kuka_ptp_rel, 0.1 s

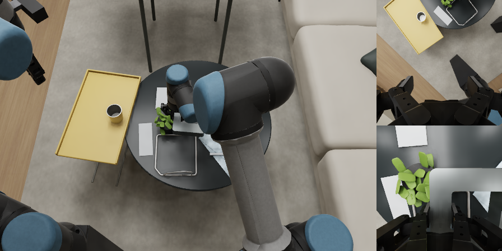R joints -157 -39 98 -149 -90 28, 528 20 139, -1 1 -100, -9 -100 -1, 28. L joints -205 -114 98 -74 -89 19, 334 347 703, 0 2 -100, -69 -73 -1, 85. Camera -114 -2 1284, 47 -2 -88, 0 -100 2

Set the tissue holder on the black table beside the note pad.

R: PTP_REL {A1 -1.46, A2 1.30, A3 -3.21, A4 1.92, A5 -0.01, A6 -1.46}
R: GRIP(0.0)
